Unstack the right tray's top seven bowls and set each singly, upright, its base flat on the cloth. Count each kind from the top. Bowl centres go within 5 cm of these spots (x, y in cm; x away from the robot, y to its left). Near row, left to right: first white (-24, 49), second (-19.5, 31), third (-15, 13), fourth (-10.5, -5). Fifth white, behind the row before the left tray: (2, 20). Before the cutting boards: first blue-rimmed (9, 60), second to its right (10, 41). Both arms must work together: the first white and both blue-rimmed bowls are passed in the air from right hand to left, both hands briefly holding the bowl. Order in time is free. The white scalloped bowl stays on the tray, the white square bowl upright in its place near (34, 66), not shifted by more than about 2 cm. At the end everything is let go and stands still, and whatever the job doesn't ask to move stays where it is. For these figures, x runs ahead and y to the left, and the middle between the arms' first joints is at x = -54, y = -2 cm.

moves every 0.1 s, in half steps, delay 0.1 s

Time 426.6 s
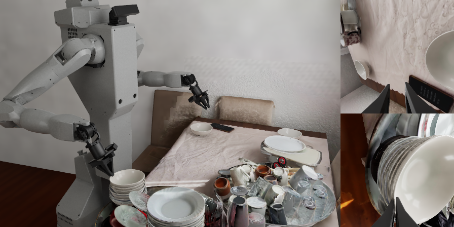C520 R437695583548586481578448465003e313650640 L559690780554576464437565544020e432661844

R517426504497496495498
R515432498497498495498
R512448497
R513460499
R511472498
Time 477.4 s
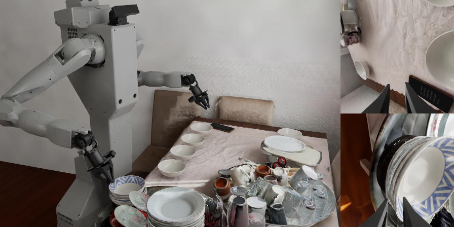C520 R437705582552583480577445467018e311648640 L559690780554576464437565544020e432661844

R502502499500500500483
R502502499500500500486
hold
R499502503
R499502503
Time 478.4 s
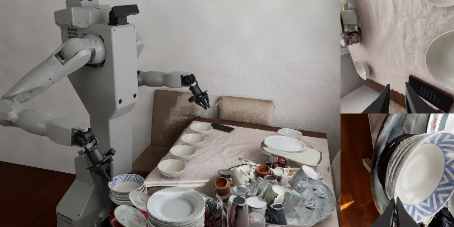C520 R436700583549585482578448466004e312648639 L559690780554576464437565544020e432661844

R513436499e502500496
R512450497e504504500
R512460500
R512474500
R508482497
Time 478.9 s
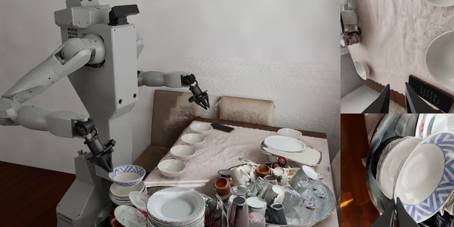C520 R437691583549585481579448467004e311647638 L559690780554576464437565544020e432661844

R508488497
R508486497
R508486497
R508488497
R508488497
R508486497
R508486497
R508488497
R508488497
R508486497
R508486497
R508486497
R508488497
R508488497
R508488497
R506488498
R506488498
R506492498
R504496500
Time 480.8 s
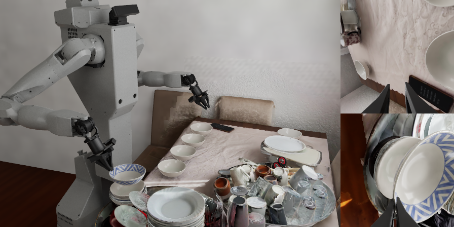C520 R437690582550585481578447467004e312647638 L559690780554576464437565544020e432661845

R504496500
R503496498
R503496501
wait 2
R516496514500494500498 L492498484500506500500
R530498528500488500498 L484496468501510502500
R550496549500478500498 L472496445504518502500
R560494561498472501498 L466490429504522502500e515508493
R578490574497466499498 L459488410506528501500e523510492
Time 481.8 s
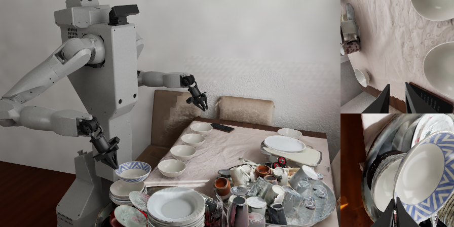C520 R445692592551585489582448476004e315647634 L554691772547579461440562551020e434661845

R583488575497464499498 L457484395504530500500
R558486546497474499498 L471488433503520501500
R550486534496478500498 L475484435504522500505
R542492528496482500498 L486490459503514501505
R552498545500478500498 L468490428503522501500
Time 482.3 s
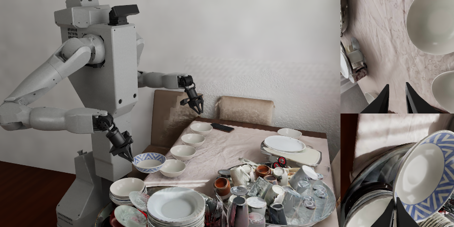C520 R460690606553585499585447496004e324648624 L544690752537581455450559564024e440662844

R546500542500478500498 L484488456502514499500
R554494539497478499498 L467488426504522502500
R550492534497480499498 L486488456504514500500
R556496543499478498498 L473486427503522501500
R550500541499480498498 L486486456502514499500
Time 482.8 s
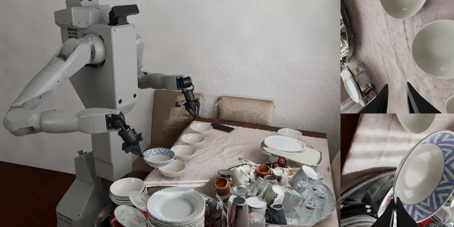C520 R471692619550586510585449512004e336653619 L538688739529583453459556572024e450664842

R556500547499478498498 L471488428503522501500
R551498539499480498498 L486488456503514498500
R559496548502478499498e568530492 L475488435502518499500
R549496540500482500498e558522494 L486486456502512499500
R561498551499476498498 L475488435503520501505e560506478
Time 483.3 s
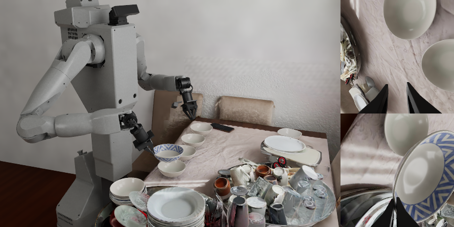C520 R482693631547587519582450527004e349660619 L530688724519585451469553579024e459666838

R550498544499480498498 L492486462502512499505e546500487
R564496552502476499498 L482488445502516499500
R546498539502480499498 L493490467503510498500
R566498555502476499498 L484492456502514499500
R549498543502482499498 L499490477501506497500
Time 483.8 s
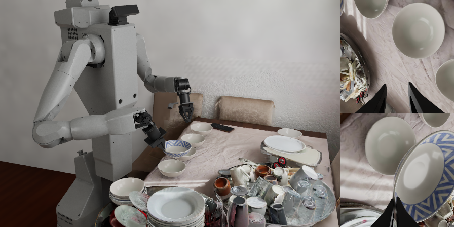C520 R494694642542587527576450542004e366667620 L525686714514586451478551583029e469668833

R567498564502474499498 L487494465501510502500
R577498576502468499498 L489494469501510502500
R589500583500464500498 L490494466500510500500
R579494575503470498498 L498492482
R565490561503476498498 L500498496
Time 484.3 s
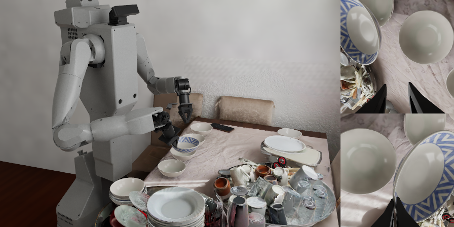C520 R510697661532587538563451560004e386671623 L523685707510586451484550585029e473670828

R544494536502484499498
R530500524500488500498
R513502513500494500498e520492490
R504500510e509492487
hold
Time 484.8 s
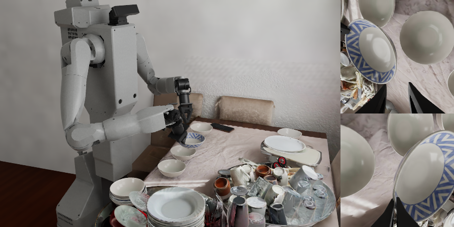C520 R517697667529587541557450565004e396672625 L523685707510586451484550585029e474670828

R498498494
hold
hold
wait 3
L500512493
L500524486498500501500
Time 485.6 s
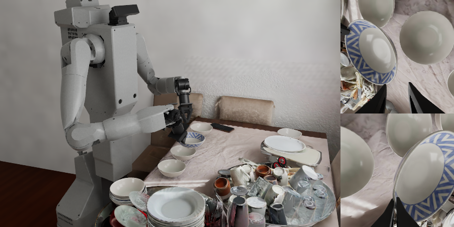C520 R517696667529587541557450565004e397671624 L523685707510587451484550585029e473671827

L501540476497500502500
L502546470497498502500
L503544472498498504494
L504538473498500501494
L509526480499500498494
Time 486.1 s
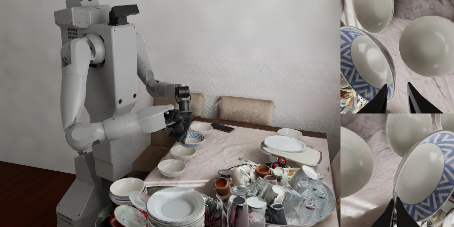C520 R517696666529587541557450565004e397671624 L522696701508586450483551584023e471673824

L507518486
L504506491498500501479
L502502496500500500480
L503502501502500499493
hold
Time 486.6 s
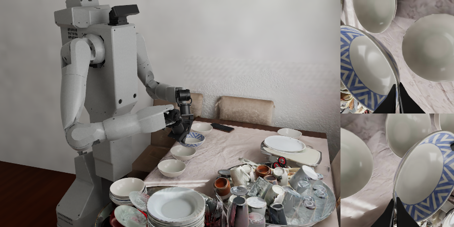C520 R517696667529586541557450565004e397671624 L523698699508585449483552584004e471674821

hold
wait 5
R502502499500500500518
R502502499500500500518
R500502500500500500514
R495508503 L497488492
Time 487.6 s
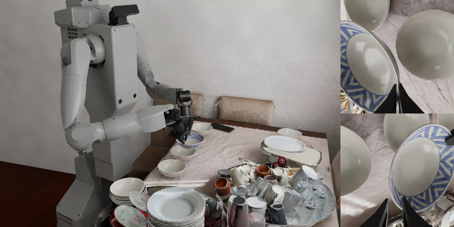C520 R518695666530586541557449565020e397671624 L523701700508587452483549586003e471674821

R493510504 L500486493
R494510506 L502492496
R494510506 L503494498
R487494499 L503494498
R481478489 L503494498
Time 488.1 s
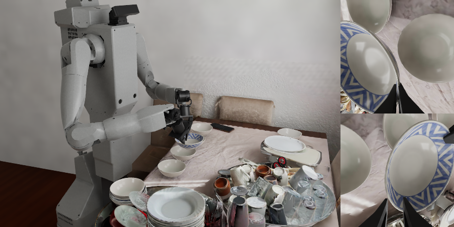C520 R518694666530586542557449564020e395670623 L523700700508587451484550585003e470674822

R465466468499506503500 L518496510498494501498
R450464449497514502500 L536498522498490501498
R424488437497528502500e407478462 L557502542499486498498
R406514434499538506500 L569508556500484500498
R393528433500540507500 L584510572502480499498
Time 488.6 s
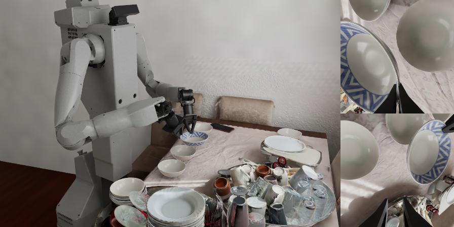C520 R508683653540584536566446553020e384666617 L532699706512586450477551583003e471673824

R420532461498524508500 L555510548502488499498
R428526465499522506500 L559510552502486499498
R455512474499518503500 L536506530498490501498
R435516465499524503500 L564506552500484500498
R446522471499520506500 L543504534500490500498e512486516
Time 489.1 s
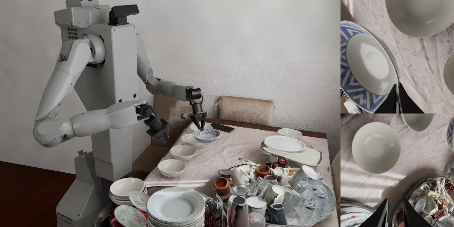C520 R493685642546585526576447537020e362661614 L546701718517586452467551580003e471669830

R434520467500524504500 L568506554502484499498e516480521
R444520472500518504500 L548502538502490499498
R437518464500522504500 L569504556502484499498
R443520470500520507500 L544504536500490500498
R435520468500522507500 L567504552499484498498
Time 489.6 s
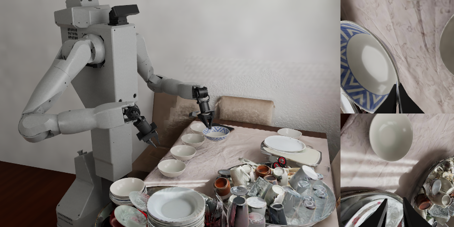C520 R482685632551585516582447522020e347654613 L560703730523586455459550576003e474667832

R443520475500520504500 L546502535500490500498
R438518471500522504500 L568504554502484499498
R441522474502520506500 L547502536502490499498
R438522473502520506500 L571500552499484498498
R441522474502520506500 L548498534499490498498
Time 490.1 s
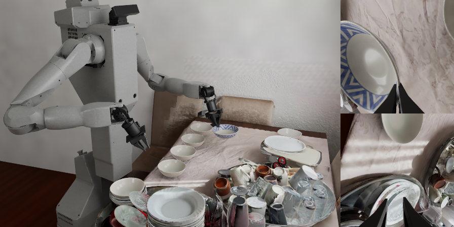C520 R471686623553584505584446506020e333645613 L572704740527587458451550571003e476665833

R439522475502520506500 L571500552499484498498
R438522478503520505500 L547500536499490498498
R441522478503520505500 L571498552501484497498e525486505
R439522479504520507500 L549498535502490499498e520486506
R453522490504514507500 L530494517
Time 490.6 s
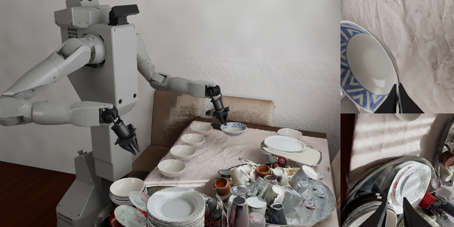C520 R460686613554584495584446490020e322637615 L586706751531587462444550566003e479664833

R453522490503514505500 L553496538499488498498
R448518478502518503500 L545498530499488498498
R420518456502532503500 L574498557501482497498
R397526447506542506500 L593502571501480497498
R379528437506550506500e423518618 L614502586498474497498
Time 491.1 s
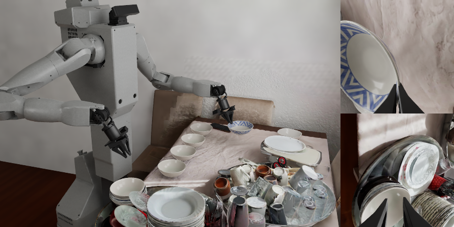C520 R449685604553584485581445477020e313635623 L598708760535587464437550560003e484663832

R380536424505554504500e434536627 L611522588501474497498
R385550424507554503500e452548628 L598544575501478497498e547490477
R423568440507540503500e483552592 L568566547499486498498e536496475
R461582454505526504500e509550551 L538576530502492499498
R494564475504512502500 L519562514
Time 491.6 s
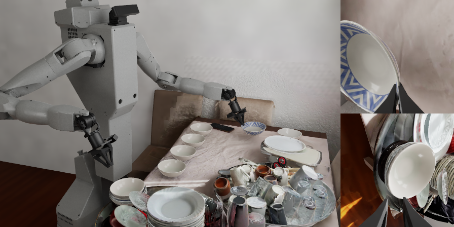C520 R432695589545584471569446452020e306641640 L618721777542586472429550550003e492662827

R511536491 L511548502
R505516497 L507530496
R498512501 L506518498
R493514504e503514512 L504506502
R493514507e503512512 L502504503
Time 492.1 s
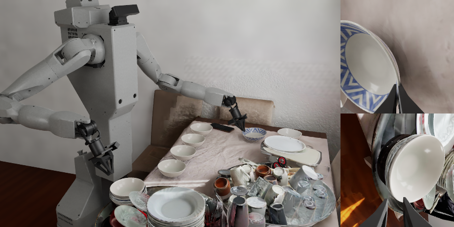C520 R435697587546583470568445452020e308646642 L619728777543586471429551548003e493664824

R494514509 L500504504
R494514509 L499504503
R493514507
R493514507 L500502504
R494514509 L500504504
R494514509 L500504504
R493514507
R493514507
R493514507
R495510508
R498506504
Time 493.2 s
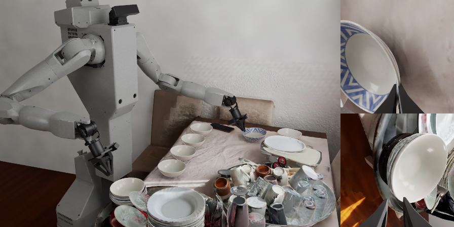C520 R435698587546584471568446451020e309647643 L619728777543586471429551549003e493664824

R499504503
hold
R499504503
hold
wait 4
R509512499 L500500500500500500518
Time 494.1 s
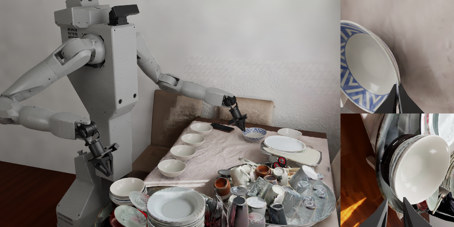C520 R434698588546584471569446451020e309647642 L619728777543586471429551549003e493663824

R517524496 L499500498500500500518
R523532492 L493488504499500503514
R526528481 L485476510
R520522483 L476458515
R515514486 L470448519
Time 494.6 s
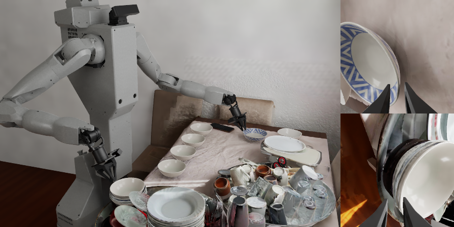C520 R438707587545585472569447451020e312650641 L618723778542586471429551548019e492663826

R509504492 L468454520
R504500495 L470462519
R502496496 L477474512
R502496496 L482482509
R501496497 L489494505
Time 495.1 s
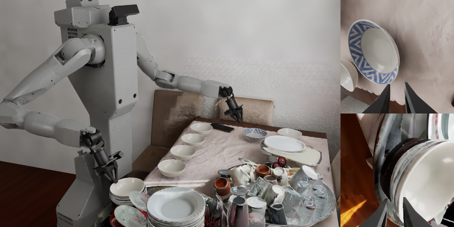C520 R439708586545585472569447451020e314651640 L613714782542586471429551549019e487660833

R502498499 L494498502
L497502502
L497502502
L497502502
L497502502
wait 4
